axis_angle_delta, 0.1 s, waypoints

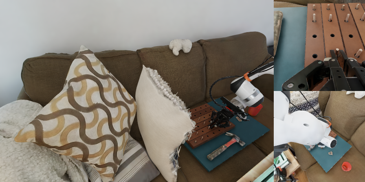R 427 -30 84, 0 82 -58, 100 1 0, 13. Camera 1 733 880, 70 -37 -60, -43 -90 5

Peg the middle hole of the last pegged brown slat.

position: 0.0 -1.0 2.4; rotation: -0.77 -0.14 -0.63 0.4; gripper: 1.3
